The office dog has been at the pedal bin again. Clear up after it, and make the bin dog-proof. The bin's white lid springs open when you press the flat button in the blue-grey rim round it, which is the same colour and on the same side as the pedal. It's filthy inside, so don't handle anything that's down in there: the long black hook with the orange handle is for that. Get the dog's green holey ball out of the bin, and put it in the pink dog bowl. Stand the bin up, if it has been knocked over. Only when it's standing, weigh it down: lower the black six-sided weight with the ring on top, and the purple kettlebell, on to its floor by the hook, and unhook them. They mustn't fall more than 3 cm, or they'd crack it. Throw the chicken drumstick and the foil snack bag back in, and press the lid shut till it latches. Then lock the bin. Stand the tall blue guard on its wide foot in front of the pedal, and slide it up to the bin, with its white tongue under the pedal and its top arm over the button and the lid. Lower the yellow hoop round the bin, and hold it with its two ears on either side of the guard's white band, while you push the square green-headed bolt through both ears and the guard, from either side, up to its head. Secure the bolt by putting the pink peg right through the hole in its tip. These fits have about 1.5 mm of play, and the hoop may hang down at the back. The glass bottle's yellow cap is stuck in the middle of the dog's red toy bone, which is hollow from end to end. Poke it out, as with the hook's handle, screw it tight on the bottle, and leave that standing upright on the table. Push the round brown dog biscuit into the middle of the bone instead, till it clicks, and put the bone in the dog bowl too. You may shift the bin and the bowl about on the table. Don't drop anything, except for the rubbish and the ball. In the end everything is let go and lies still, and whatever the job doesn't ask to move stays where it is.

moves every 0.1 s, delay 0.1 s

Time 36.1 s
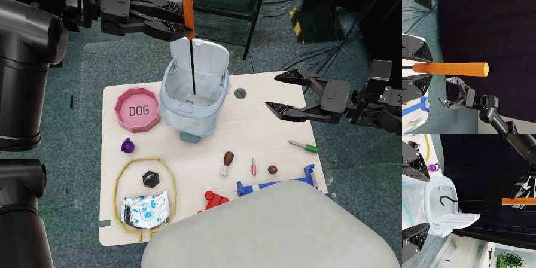C572 R539639324412531536538500592069e642588234 L494606343594535501502499400018e415613265

L502499500
L502498499
L502498499
L501499500
hold
hold
L502499500
L502498500
L501499500
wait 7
L504513495499504499490
L508527490497508498490
L508532490495507498490
L506534493495504498490
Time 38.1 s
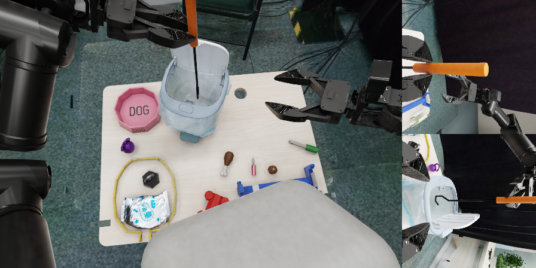C572 R539639324412531536538500592069e642588234 L497612340594533494494498400018e417615265

L503535495496503498490
L502531496496502499490
L502531497496500499490
L502533498497500498490
L500531498497500498490
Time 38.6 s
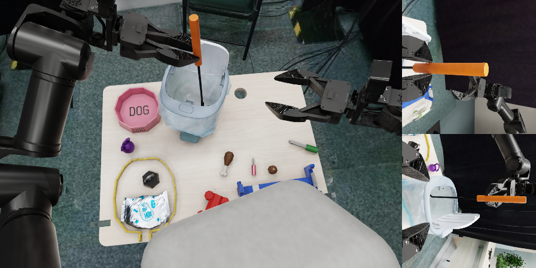C572 R539639324412531536538500592069e642588234 L498624339595530489490494401018e419621264

L500531498497500498490
L501534498497499498490
L501528498496499499490
L501524498
L501522499
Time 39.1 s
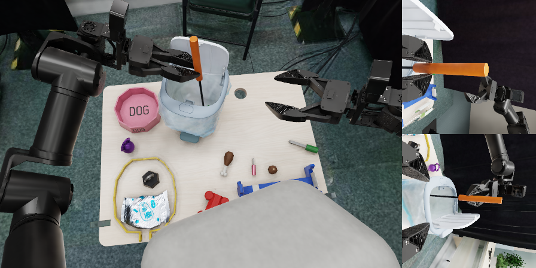C572 R539639324412531536538500592069e642588234 L498640338596526488491489401018e421627261

L501526498
L502524497
L502521497
L501521497
L501521498
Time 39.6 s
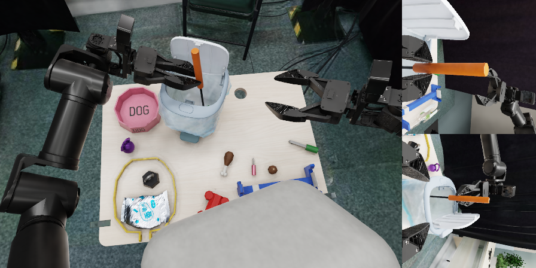C572 R539639324412531536538500592069e642588234 L499650337596526488491489401018e423630260

L501521499
L500514504502500498490
L499506510505500497490
L498498512505499497490e504492508
L498492512505499498490e501491508
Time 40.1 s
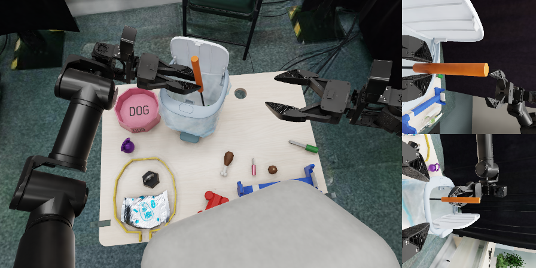C572 R539639324412531536538500592069e642588234 L499657339596524489490494401018e427631260

L497490506
L498486502
L499482501
L498481502
L498478502
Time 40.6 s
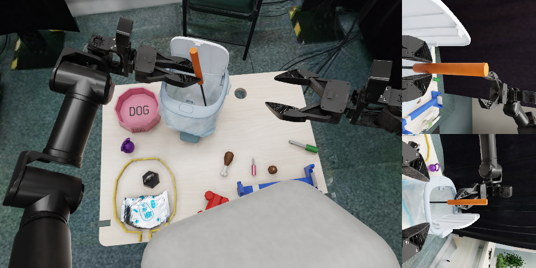C572 R539639324412531536538500592069e642588234 L499651341597524490490497400018e425628262

L497475502501500501490
L495467502502500503490
L494459503502500505490
L493454503503500506490
L493454503503500506490
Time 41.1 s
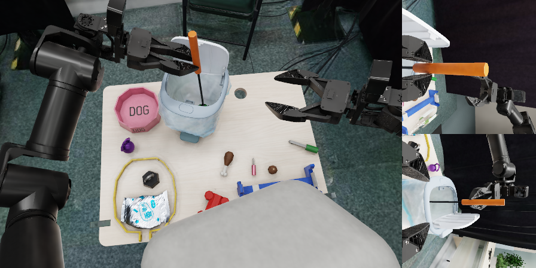C572 R539639324412531536538500592069e642588234 L498638342596528490490497401018e421624263

L494453502503496505490
L495452502502493504490
L496450501502488502490
L497450501502483501490
L498451499502482500490
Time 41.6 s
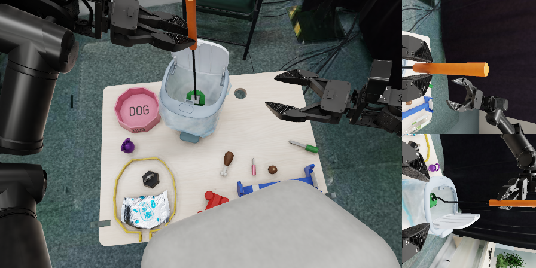C572 R539639324412531536538500592069e642588234 L495613344593536504505498400018e414615264

L498453498502482500490
L498454498501481500490
L498452498501481500490
L500449498502482500490
L501448498502482499490
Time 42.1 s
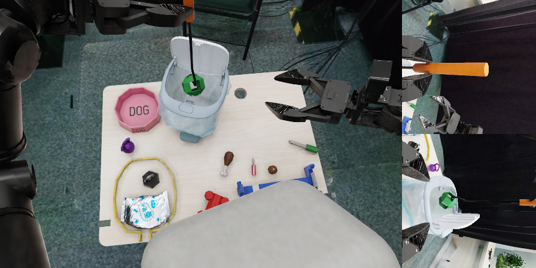C572 R539639324412531536538500592069e642588234 L494594344587537533536498407018e412612264

L502465497502490499490
L503483496502499499490
hold
hold
hold
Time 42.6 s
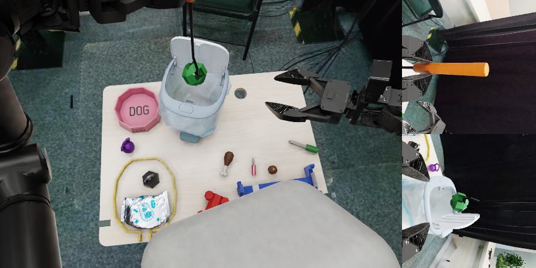C572 R539639324412531536538500592069e642588234 L495581343581536546549500413018e419609270

hold
hold
hold
hold
hold
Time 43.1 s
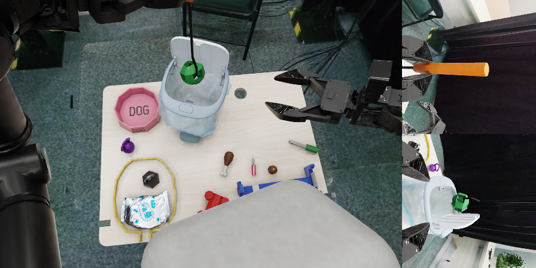C572 R539639324412531536538500592069e642588234 L495581343581536546549500413018e419609270

hold
hold
hold
hold
hold
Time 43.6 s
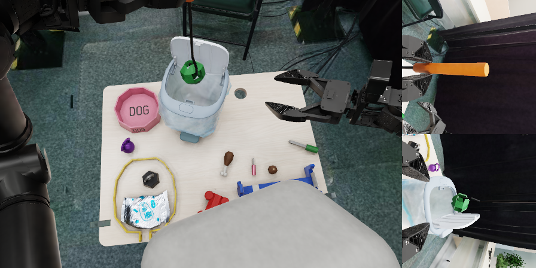C572 R539639324412531536538500592069e642588234 L495581343581536546549500413018e419609270

hold
hold
hold
L485501503500495500490
L470502505500490500490
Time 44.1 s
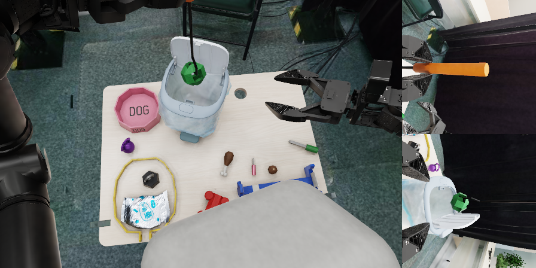C572 R539639324412531536538500592069e642588234 L494581343581536547550500414018e418609269

L460503508500488499490
L474502505500493499490
L475504504500493500490
L470504504500491500490e481500486
L460504507500488500490
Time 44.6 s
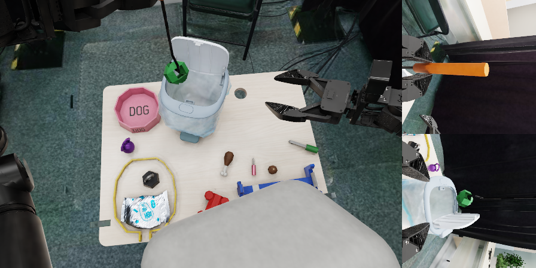C572 R539639324412531536538500592069e642588234 L480582345573535559563500422018e411609264

L474503505499492500490
L477508504499493500490
L472512506500490499490e485508483
L464515508500488499490e483510479
L477511505499493499490
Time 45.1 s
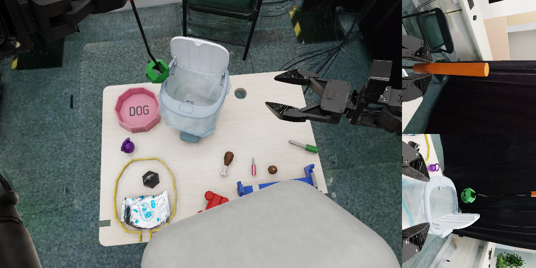C572 R539639324412531536538500592069e642588234 L465585348562535570575500434018e404611257

L481515505499493499490
L479521507499491498490e488513479
L475528508498490497490e484515472
L482522505498494499490
L485523504499494499490
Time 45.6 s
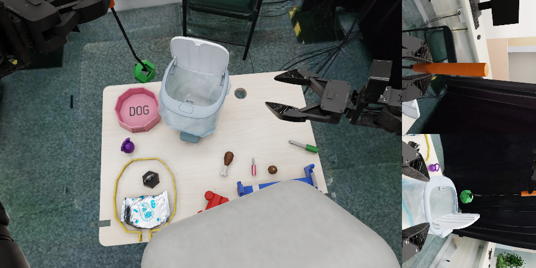C572 R539639324412531536538500592069e642588234 L453593351552534578584496446018e398616248

L482524507500492498490
L477533508498490497490e490514473
L487521504498494498490e489504479
L485524503498494499490
L482526506499492497490
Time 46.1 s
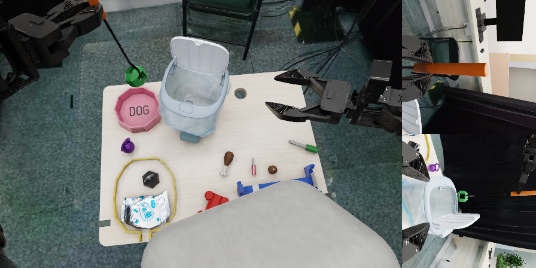C572 R539639324412531536538500592069e642588234 L445603354543533584590493457018e396622239

L477534508498490497490
L488521504499494498490
L489521503499495497490
L484524506499492496490
L482532506498491496490
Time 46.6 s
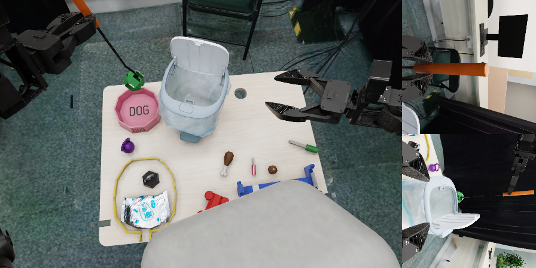C572 R539639324412531536538500592069e642588234 L436614357533532589595489469018e397628232

L483531505498492495490
L482533504497492494490
L484529503497493495490
L486529503498492494490
L484531504498491493490
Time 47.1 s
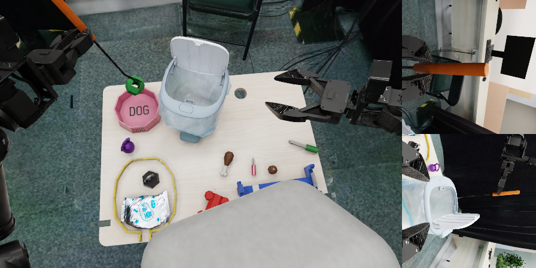C572 R539639324412531536538500592069e642588234 L427628360522532592597480484018e402636226

L488529501497494494490
L488528501497494494490
L484529503498492493490e517517492
L488528501498494494490e516515494
L491522501498496493490
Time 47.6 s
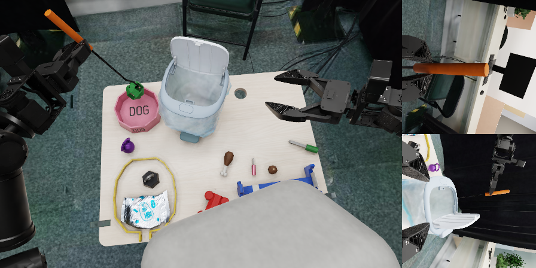C572 R539639324412531536538500592069e642588234 L420640361514533593596471496018e407642223

L488519502499497493490
L486520502499498493490
L486519502499498493490
L486516502499499493490
L487517501499499493490
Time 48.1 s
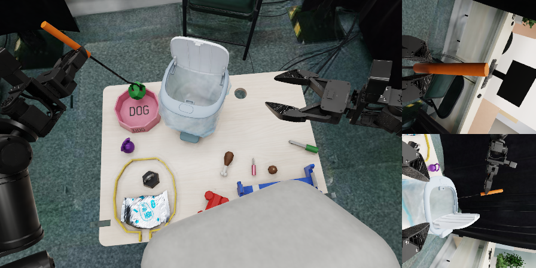C572 R539639324412531536538500592069e642588234 L414650362514532594591459500018e411645221

L486516501499499493490
L487516502500500493490
L487516502500500493490
L486516502499499493490
L486515503499499493490
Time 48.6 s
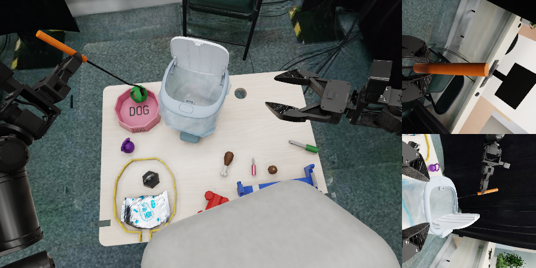C572 R539639324412531536538500592069e642588234 L408658363518530594586448500018e411645221

L487513503500499493490
L488514502500499492490
L489514501500499491490
L491515500500499491490
L492515499499499490490
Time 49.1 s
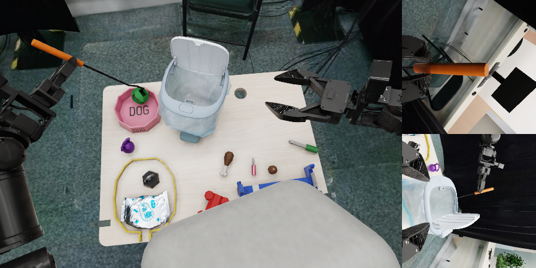C572 R539639324412531536538500592069e642588234 L402665363521527594578437501018e411645223

L494515499499499488490
L496515499500499487490
L503505499500499488490
L508493499499499490490
L509476500500500494490
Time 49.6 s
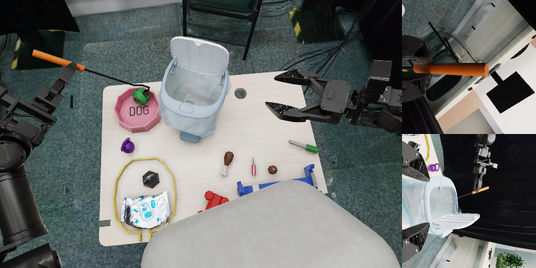C572 R539639324412531536538500592069e642588234 L400670363524523594564423503018e412646224

L507468500
L504477500
L502491500e505503502
L502501499e505503502
L502499500
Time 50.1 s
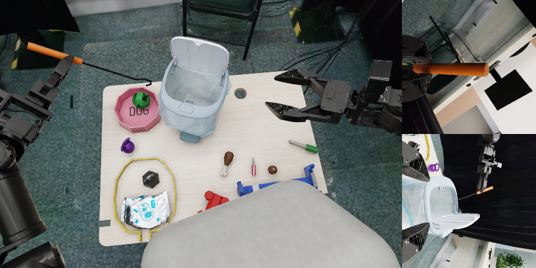C572 R539639324412531536538500592069e642588234 L402661363525523594562421503018e413646224

hold
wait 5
L508496488502503504490
L515492476503506507490
L518493468503508508490
L510497479502505505490
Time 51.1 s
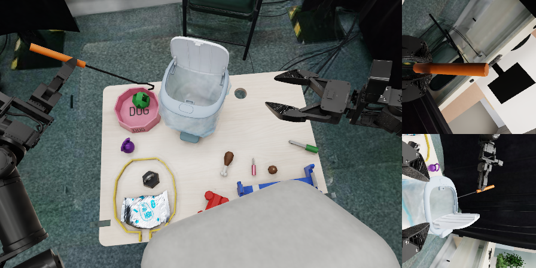C572 R539639324412531536538500592069e642588234 L407658357529520593566425496018e414648220

L511497479502505506490
L515494473503506507490
L518492468503508509490
L510497479501505506490
L510496479502505506490
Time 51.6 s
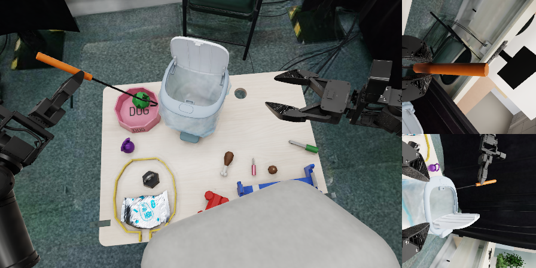C572 R539639324412531536538500592069e642588234 L415655345537520591573433485018e411647208

L515495473503506507490
L518493468503507508490
L511496480502505505490
L511496480502505506490
L515494474503506507490e500497479
